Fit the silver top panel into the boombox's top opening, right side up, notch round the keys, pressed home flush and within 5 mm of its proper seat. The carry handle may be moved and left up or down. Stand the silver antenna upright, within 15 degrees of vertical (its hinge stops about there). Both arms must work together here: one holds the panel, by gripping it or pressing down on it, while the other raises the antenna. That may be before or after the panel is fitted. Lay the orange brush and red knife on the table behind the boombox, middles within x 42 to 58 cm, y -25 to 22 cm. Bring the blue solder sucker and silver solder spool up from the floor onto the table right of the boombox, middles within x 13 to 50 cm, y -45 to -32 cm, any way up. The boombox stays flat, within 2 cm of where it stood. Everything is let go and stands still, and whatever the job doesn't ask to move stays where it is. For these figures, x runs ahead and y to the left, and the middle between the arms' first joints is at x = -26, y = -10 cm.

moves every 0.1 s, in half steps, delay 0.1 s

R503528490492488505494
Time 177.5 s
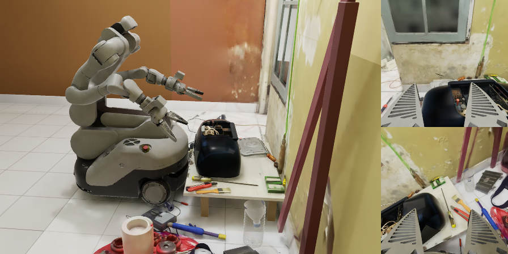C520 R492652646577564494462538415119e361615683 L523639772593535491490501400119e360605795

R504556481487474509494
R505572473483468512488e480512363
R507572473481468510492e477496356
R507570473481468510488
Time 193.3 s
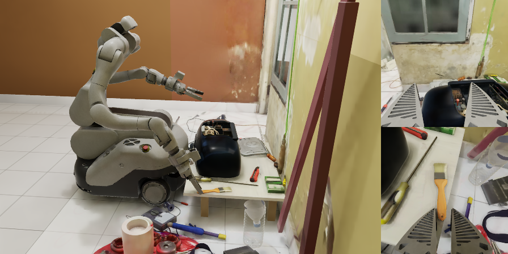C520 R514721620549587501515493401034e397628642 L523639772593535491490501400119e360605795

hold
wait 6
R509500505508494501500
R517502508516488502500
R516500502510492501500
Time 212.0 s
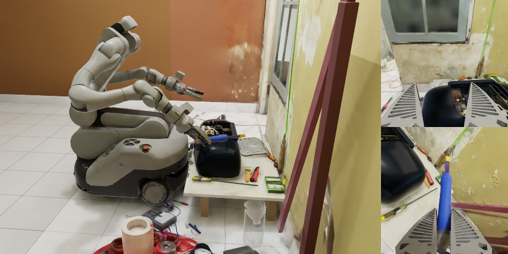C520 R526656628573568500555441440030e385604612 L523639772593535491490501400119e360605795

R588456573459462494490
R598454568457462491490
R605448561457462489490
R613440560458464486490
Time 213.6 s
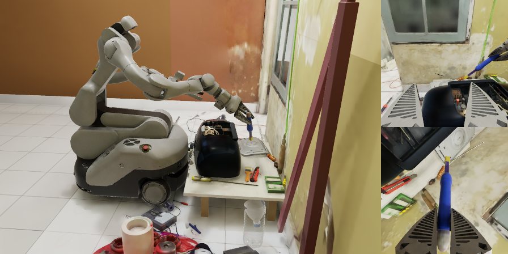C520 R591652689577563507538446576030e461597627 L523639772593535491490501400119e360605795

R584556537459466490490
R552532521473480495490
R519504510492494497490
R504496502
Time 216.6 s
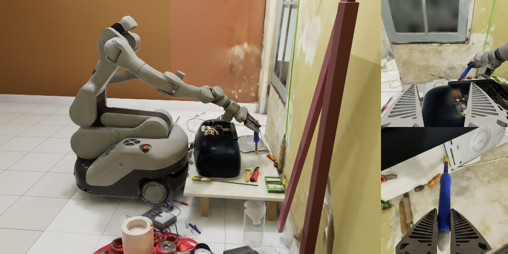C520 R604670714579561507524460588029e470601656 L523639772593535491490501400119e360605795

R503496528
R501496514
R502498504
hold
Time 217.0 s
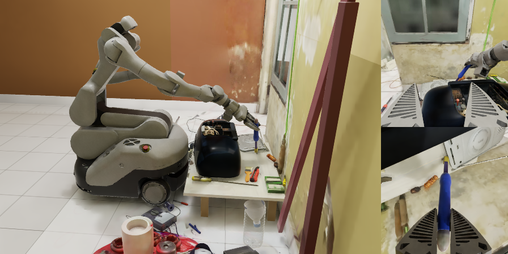C520 R605670717579561507524460588029e471601660 L523639772593535491490501400119e360605795

R500496504
R500496502
R500498502
hold
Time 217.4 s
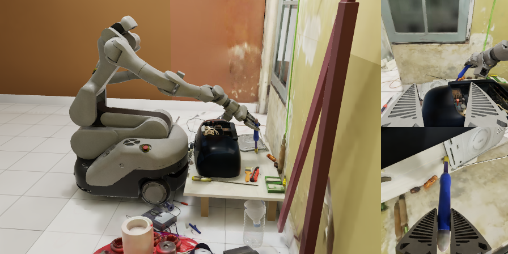C520 R605670717579561507524460588029e471600657 L523639772593535491490501400119e360605795

hold
R498462484
R497426468502502502490
R472406461511510505490
R444406468519516506490
R432422465527520505490
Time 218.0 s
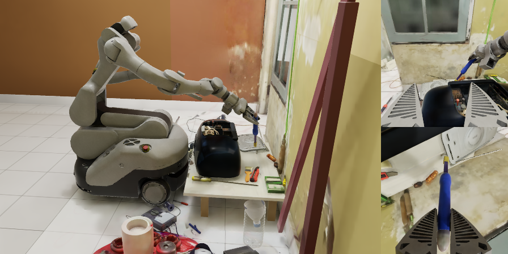C520 R599654712578563506530455584029e470598647 L523639772593535491490501400119e360605795

R431442459529524507490
R436474442533530507490
R443494434537534506490
R445520419537538508490
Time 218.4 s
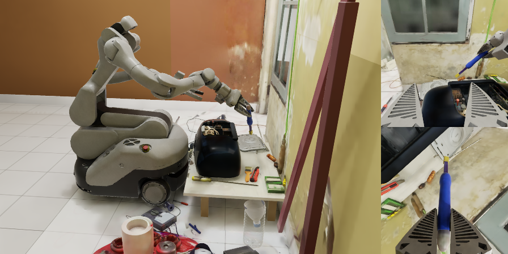C520 R587645701577563505546439564029e463601635 L523639772593535491490501400119e360605795

R451530417537540506490
R453536418537538506490
R453536420539538506490
R453534420539538506490
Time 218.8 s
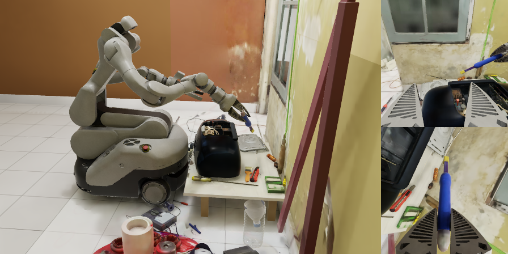C520 R579649684577564501561427532029e452608629 L523639772593535491490501400119e360605795

R451536421537538506490
R451536421537538506490
R452536423537538506490
R452538423537538506490
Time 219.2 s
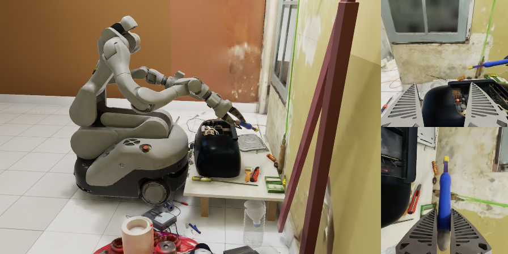C520 R571653668575566498566425494029e440613626 L523639772593535491490501400119e360605795

R450538425537536508490
R448538425537536508490
R448538427537538506490
R448542431539538506490
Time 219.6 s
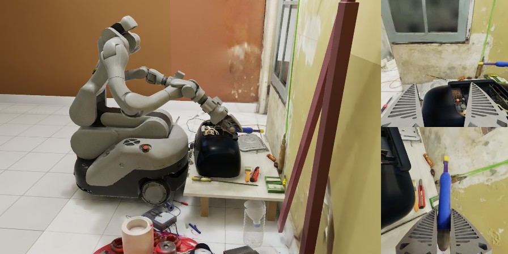C520 R564657651573568495561432458029e429618627 L523639772593535491490501400119e360605795

R449544435539536506490
R448552443539536508490
R449560451539536508490
R450572461539538506490
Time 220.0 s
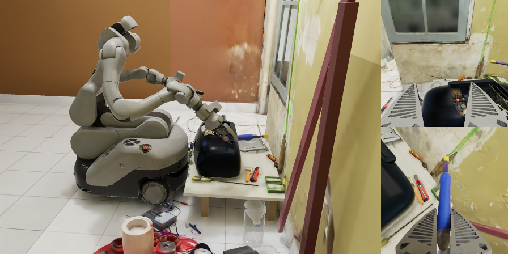C520 R555664637570571495547449428029e420625634 L523639772593535491490501400119e360605795

R450584469537538506490e461538589
R448602485539538508490
R453608493539540508490
R454614503539538506490
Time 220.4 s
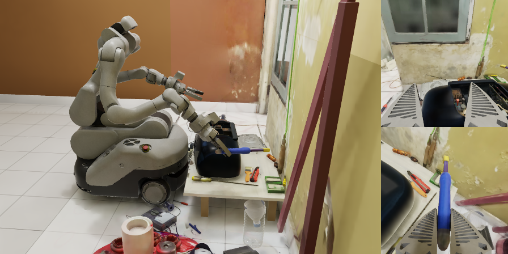C520 R546681630565575494525471408029e414630650 L523639772593535491490501400119e360605795

R456614505537538506490
R457614509537538506490
R463608508537536504490
R475600511524524503490
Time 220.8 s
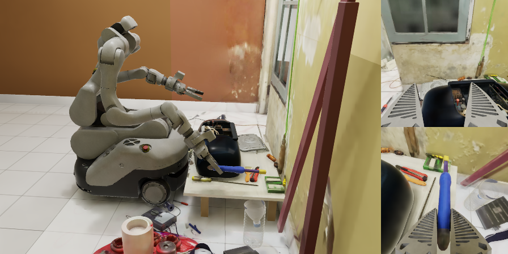C520 R538703628561579495499494400029e413632666 L523639772593535491490501400119e360605795

R487592513514514501490
R497570510508506499490
R501552508
R506524503
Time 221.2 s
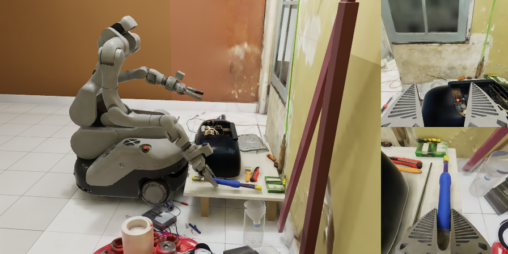C520 R535719629559580496493500400029e415631672 L523639772593535491490501400119e360605795

R506506501
R506498501
R504498502
R504498502
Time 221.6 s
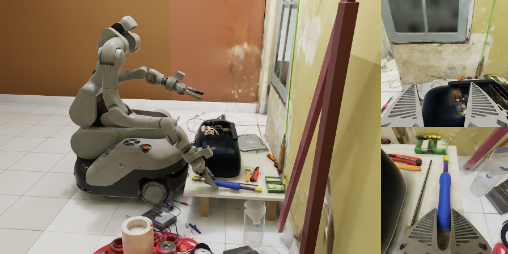C520 R536720629560580496493500400029e415631672 L523639772593535491490501400119e360605795

R504498502
R504498502
R504498502
R504496502
R502498500
hold
R502498500500500500522
R502498500500500500522
R500498500500500500521
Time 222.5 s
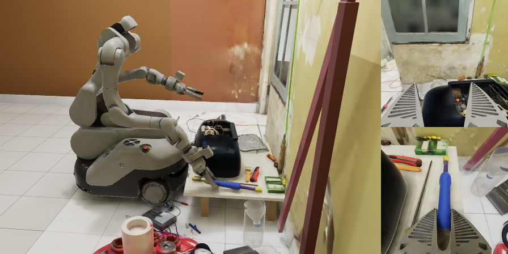C520 R536719630560580496493501400046e416631672 L523639772593535491490501400119e360605795

hold
hold
hold
hold
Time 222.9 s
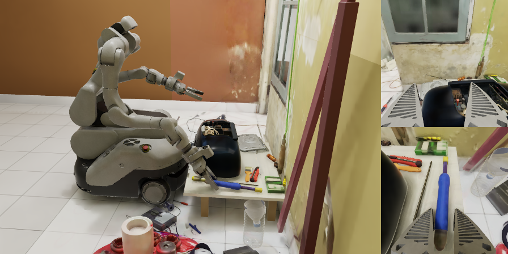C520 R536719630560580496493501400049e415631672 L523639772593535491490501400119e360605795

hold
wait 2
R476474503
R452444503
R424452502502502504500
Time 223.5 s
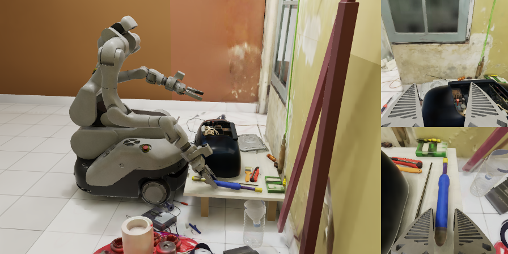C520 R533713630560580497493501400049e411631673 L523639772593535491490501400119e360605795

R403472498505506508500
R387492494509510509500
R379502495511512511500
R375508501511512513500
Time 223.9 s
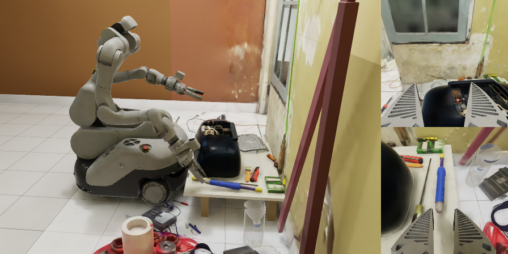C520 R512709629556583498487506401049e398631674 L523639772593535491490501400119e360605795

R377506501513512513500
R390510502513512513505
R400516503513512513505
R419526511515514512500
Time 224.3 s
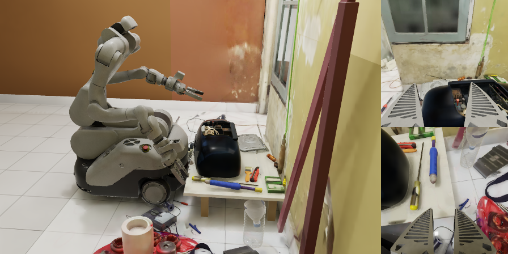C520 R491711629549587501478513403053e389629677 L523639772593535491490501400119e360605795

R431534511518516514500
R448546518520518518500
R460554518520520520500
R474554521522522518500
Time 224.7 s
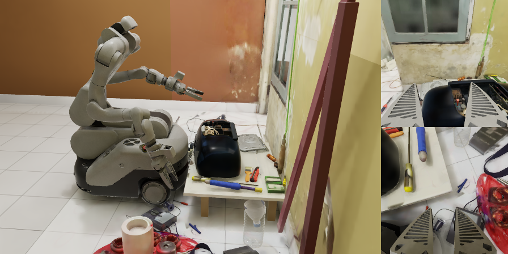C520 R478719630538592505465520409053e394629681 L523639772593535491490501400119e360605795

R481556534526522517500e612494549
R490558541526522515500
R494554535522520516500
R493552533522520516500
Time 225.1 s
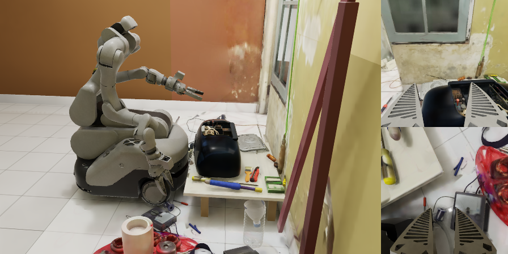C520 R471731634527595514448527419053e412628686 L523639772593535491490501400119e360605795

R500550536522518516500
R506550538522518516500
R512548539522518514500
R514548539522518514500
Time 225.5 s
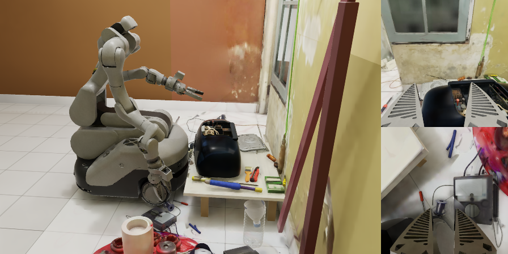C520 R469741641519595526434531432053e429626684 L523639772593535491490501400119e360605795

R510548535520518516500
R516524518511510509500
R523502510
R508498501
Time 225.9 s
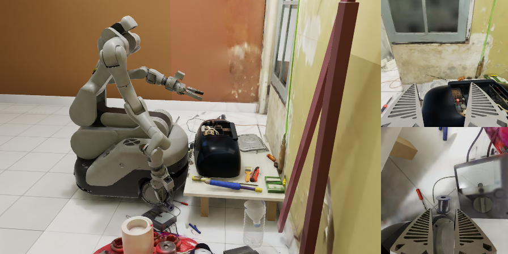C520 R470747645514594532426532440053e440623678 L523639772593535491490501400119e360605795

hold
hold
R507530509498502500500
R512558519494502503500
R527560529
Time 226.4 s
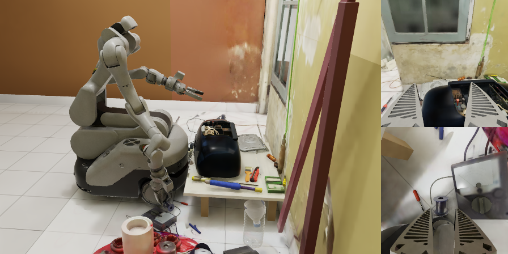C520 R469753646512595530424528441053e442622678 L523639772593535491490501400119e360605795

R531554529
R520534514
R514514503
R510506497498500498460
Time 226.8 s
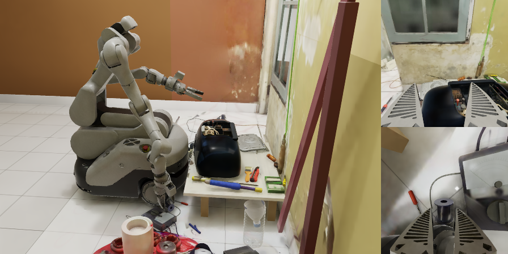C520 R472761650513595530425529440053e447620676 L523639772593535491490501400119e360605795

R508506497498500498460
R508504499498500498460
R502500500500500498460
R504498502500500498460
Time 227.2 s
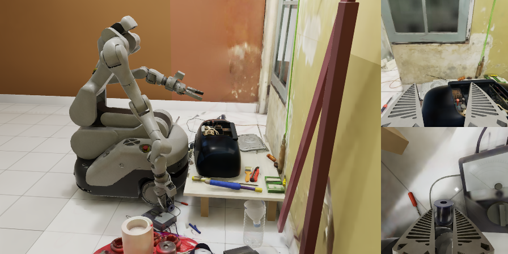C520 R472760649514595529425529441042e447620676 L523639772593535491490501400119e360605795

R500500500500500500490
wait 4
R500492496
R499486494
R495472486
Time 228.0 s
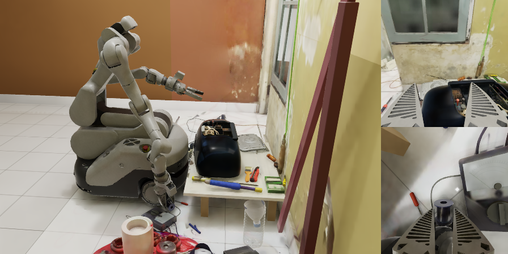C520 R473759649514595529425529441042e446620677 L523639772593535491490501400119e360605795

R492462485
R490454479
R487450475
R488470483
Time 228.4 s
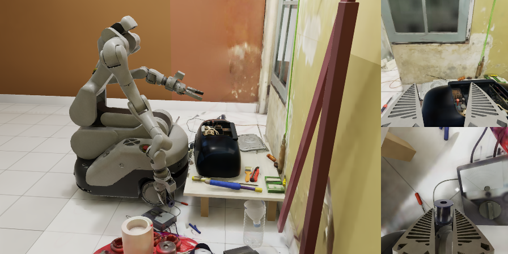C520 R473749645514594530425530441042e444621679 L523639772593535491490501400119e360605795

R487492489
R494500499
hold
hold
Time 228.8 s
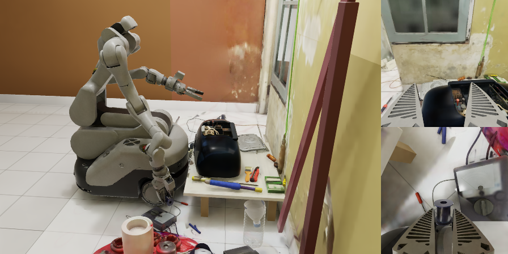C520 R471748644514595529425529441042e445621679 L523639772593535491490501400119e360605795

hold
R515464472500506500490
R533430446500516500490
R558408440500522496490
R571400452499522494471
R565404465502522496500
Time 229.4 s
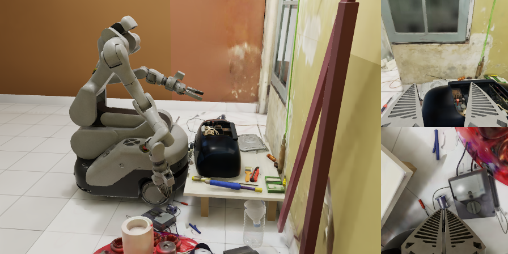C520 R475733633515595527417527451000e456613676 L523639772593535491490501400119e360605795

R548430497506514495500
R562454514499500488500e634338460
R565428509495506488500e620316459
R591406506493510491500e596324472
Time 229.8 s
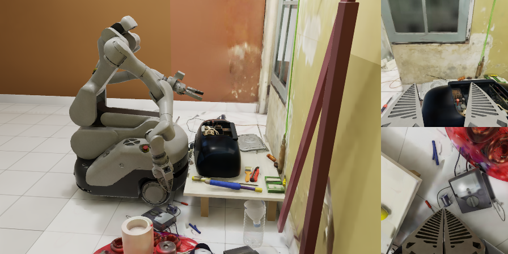C520 R474725634516595527412526460000e475592670 L523639772593535491490501400119e360605795

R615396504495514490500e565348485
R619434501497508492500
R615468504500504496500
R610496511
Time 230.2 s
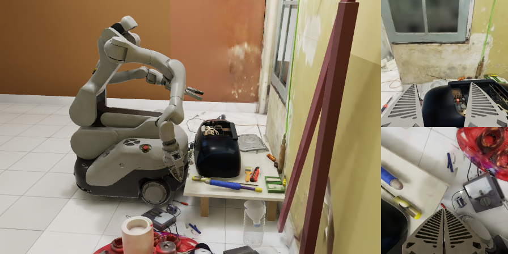C520 R495712635520595524411528465000e486571666 L523639772593535491490501400119e360605795

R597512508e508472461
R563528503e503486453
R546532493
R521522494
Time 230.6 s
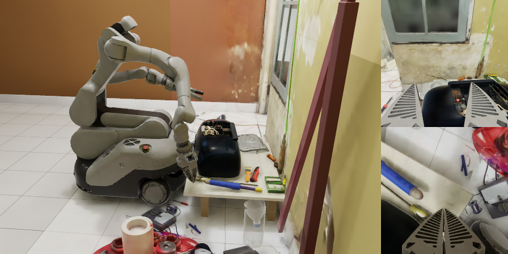C520 R508717636521595524411529465000e486568661 L523639772593535491490501400119e360605795

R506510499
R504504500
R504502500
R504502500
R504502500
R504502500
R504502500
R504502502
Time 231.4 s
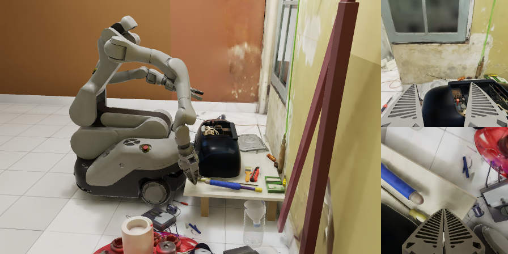C520 R508718636521595524411529465000e486569659 L523639772593535491490501400119e360605795

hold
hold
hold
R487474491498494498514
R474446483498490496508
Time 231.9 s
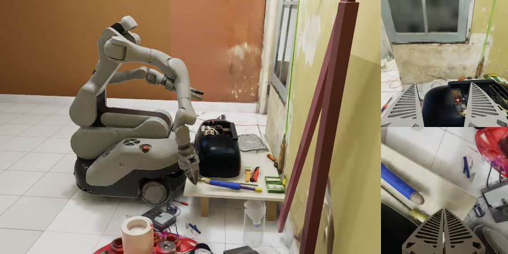C520 R507717636522594525412530464001e486569660 L523639772593535491490501400119e360605795

R448460479493472491530
R430490485490456485524e499508526
R409510492488450485540e494524523
R412508487488450485529
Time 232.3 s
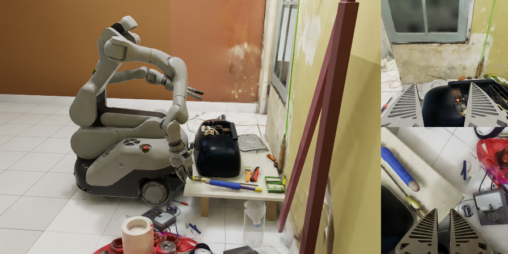C520 R495712633525594525427535441042e486571665 L523639772593535491490501400119e360605795

R421516492489448487530
R429526495489448487518
R448536501489448487509e484548500
R464544506489448487500e481546494
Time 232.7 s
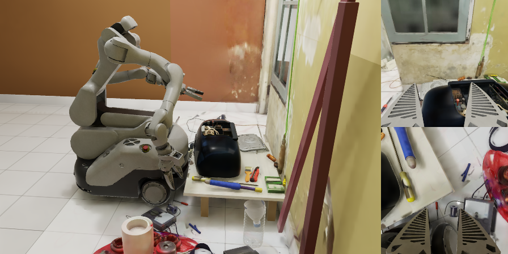C520 R483717632525593527457536417071e482580668 L523639772593535491490501400119e360605795

R478544502488448485500
R479548508490448485500
R479548506490450485500
R480548504490450485500e472550481
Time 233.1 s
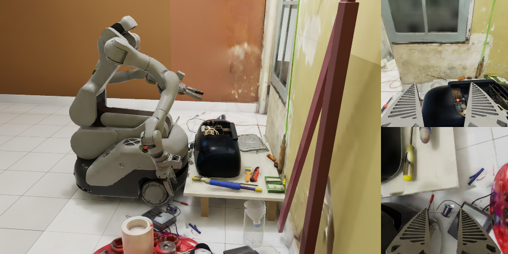C520 R479726632526592529493532405071e478590667 L523639772593535491490501400119e360605795

R482546504488448485500
R479548506488448485500
R479546506490448485500
R479546506490450485500e465546472
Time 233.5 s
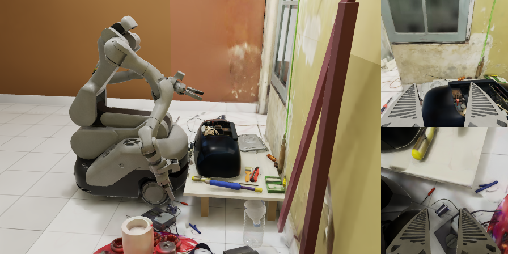C520 R477735633526591531530523408071e471600664 L523639772593535491490501400119e360605795

R483542506488450485500e467538471
R491534507490448485500
R489534507490448485500
R483536510491448487500
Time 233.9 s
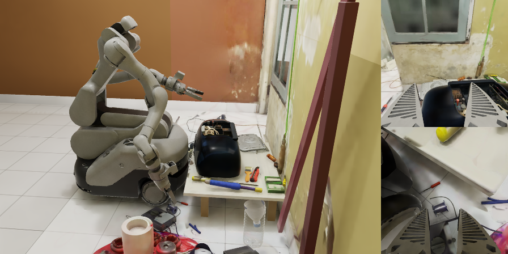C520 R477743633525591533563511423071e464609661 L523639772593535491490501400119e360605795

R479538512491448487500
R481538512491448487500
R479524510495470494500e473520489
R481510508500490500500
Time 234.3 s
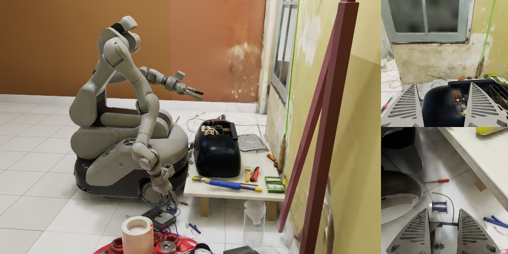C520 R475749635522591535584500445071e456615659 L523639772593535491490501400119e360605795

R496502500
hold
hold
hold
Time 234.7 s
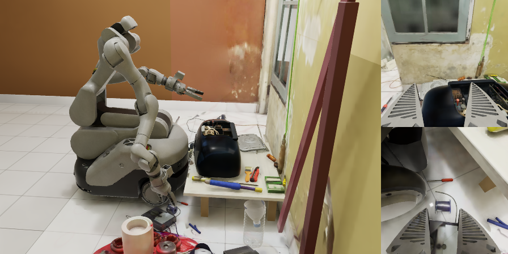C520 R475749635522591535584500446071e455616658 L523639772593535491490501400119e360605795

hold
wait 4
R507528509
R514556519
R505566526500498502500
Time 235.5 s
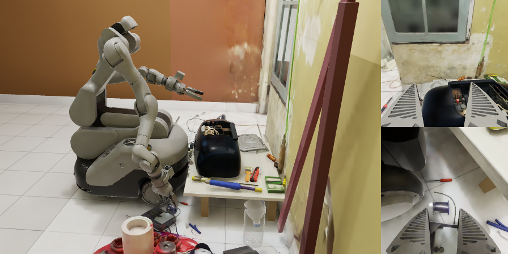C520 R478754637523591535585499447071e454617657 L523639772593535491490501400119e360605795

R499560524
R496538515
R493520507
R496510500500502502460
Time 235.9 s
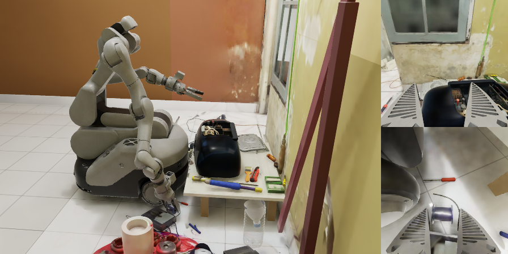C520 R478762640522591535585500447071e450620655 L523639772593535491490501400119e360605795

R496506500500502502460
R496504498500500500460
R496504498500500500460
R496504498500502500460
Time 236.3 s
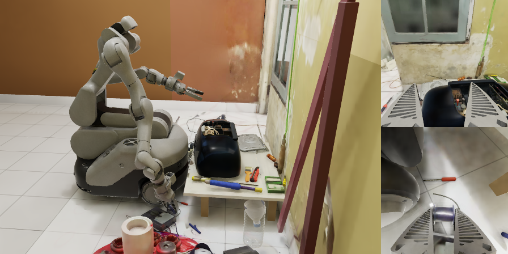C520 R478762640522591536585500448051e449620655 L523639772593535491490501400119e360605795

R496504498498502500460
R496504498
R496504498
R496504498
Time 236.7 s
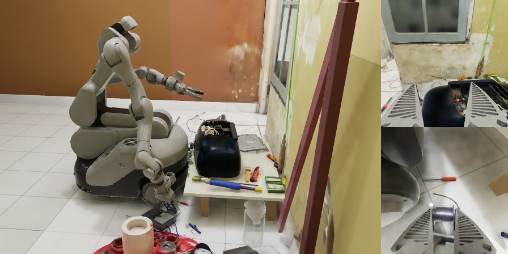C520 R478762640522591535585500448051e449620655 L523639772593535491490501400119e360605795

R496504498
R496504498
R496504498
R496504498
R496504498
R496504498
R496496496
R493488495
R493472493
R502458496
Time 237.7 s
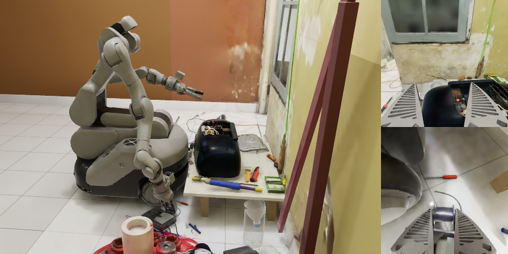C520 R476760639521591535585501447051e451619657 L523639772593535491490501400119e360605795

R503448494
R503444492
R506464495
R510486499
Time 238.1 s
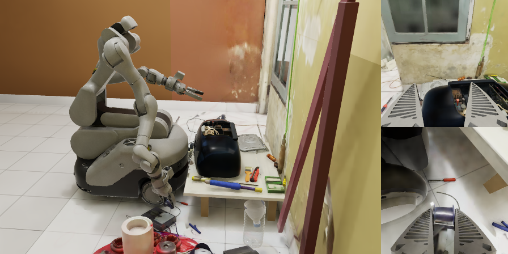C520 R475751637521591535585500447051e454617660 L523639772593535491490501400119e360605795

R506498503
R502498504
R502498504
R502498504
R504498502
R504498502
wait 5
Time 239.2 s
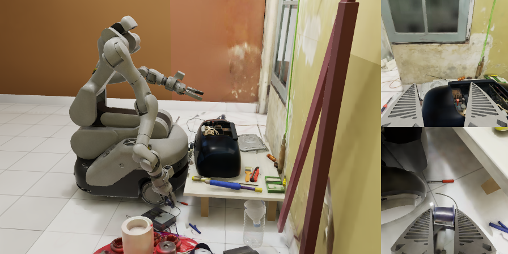C520 R476751637522591535585500447051e457615661 L523639772593535491490501400119e360605795

hold
R503466494502512500490
R509432487502526498490
R522412482500530496490
R526410483500530496490
R529410485500532496490
